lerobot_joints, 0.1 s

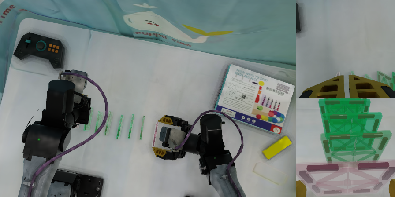R joints 19 85 24 8 -57 -50, 205 -11 59, 3 90 -44, 100 -3 2, 74. L joints 0 64 57 -55 0 0, 265 229 172, 47 0 -88, 0 -100 0, 0. Camera 220 32 1087, 9 1 -100, 20 -98 1
{"right_j1.pos": 19.2, "right_j2.pos": 84.9, "right_j3.pos": 23.6, "right_j4.pos": 8.1, "right_j5.pos": -56.6, "right_j6.pos": -49.8, "right_grip.pos": 79, "left_j1.pos": -0.1, "left_j2.pos": 63.8, "left_j3.pos": 56.8, "left_j4.pos": -55.2, "left_j5.pos": -0.2, "left_j6.pos": -0.2, "left_grip.pos": 0}

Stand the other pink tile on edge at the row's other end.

{"right_j1.pos": 19.3, "right_j2.pos": 86.2, "right_j3.pos": 23.6, "right_j4.pos": 12.8, "right_j5.pos": -56.6, "right_j6.pos": -49.6, "right_grip.pos": 67, "left_j1.pos": -0.1, "left_j2.pos": 63.8, "left_j3.pos": 56.8, "left_j4.pos": -55.2, "left_j5.pos": -0.2, "left_j6.pos": -0.2, "left_grip.pos": 0}
